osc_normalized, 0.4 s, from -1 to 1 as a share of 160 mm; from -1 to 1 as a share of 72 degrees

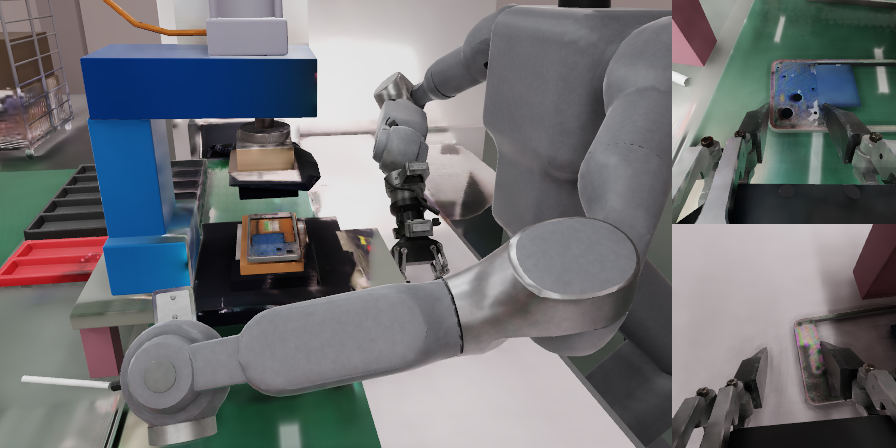R 230 54 11, -1 67 -75, 100 2 0, 50. L 614 186 11, 12 -77 -63, -99 -15 -1, 46. Camera 499 821 514, -14 -91 -40, -99 15 0

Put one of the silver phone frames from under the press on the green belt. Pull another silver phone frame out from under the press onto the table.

[-0.017, -0.005, 0.029, 0.001, 0.000, 0.000, 0.81, 0.000, 0.026, 0.066, 0.000, 0.000, 0.000, 0.31]
